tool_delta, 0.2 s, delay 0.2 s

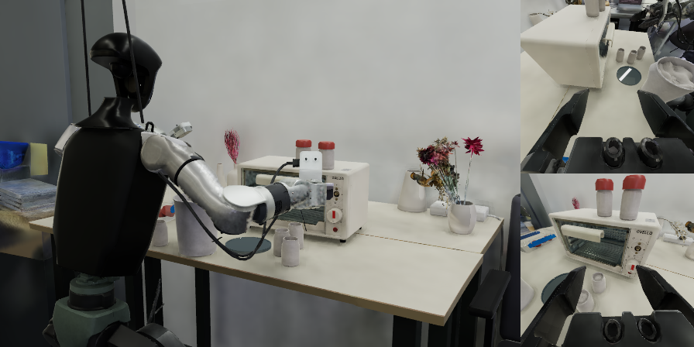R 109 262 1156, 7 20 98, 100 0 -7, 67. L -173 234 1387, 81 47 -34, -38 -2 -92, 64. Camera 412, 0 18 98, 100 0 0

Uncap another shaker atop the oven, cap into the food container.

R574538562495498505499 L573532527475507513501
